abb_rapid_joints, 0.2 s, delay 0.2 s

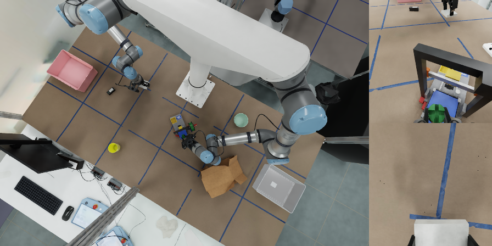R joints 17 -106 124 -68 106 70, 193 -399 58, -10 -1 -99, 13 -99 0, 78. L joints -39 -117 -83 -157 -136 12, 415 131 117, -14 -65 -75, -98 21 0, 26. Camera 445 151 1362, -10 -6 -99, -50 87 0
T_ROB_R: MoveAbsJ [16.9,-105.7,124.3,-67.6,106.1,70.0], vmax, fine, tool0;
T_ROB_R: g_MoveTo 78.0;
T_ROB_L: MoveAbsJ [-39.2,-116.8,-82.7,-157.2,-135.9,12.1], vmax, fine, tool0;
T_ROB_L: g_MoveTo 25.9;

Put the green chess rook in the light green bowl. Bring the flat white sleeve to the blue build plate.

T_ROB_R: MoveAbsJ [25.8,-88.9,122.5,-83.1,112.5,84.1], vmax, fine, tool0;
T_ROB_R: g_MoveTo 66.3;
T_ROB_L: MoveAbsJ [-43.4,-105.3,-95.3,-147.4,-145.8,29.1], vmax, fine, tool0;
T_ROB_L: g_MoveTo 12.2;
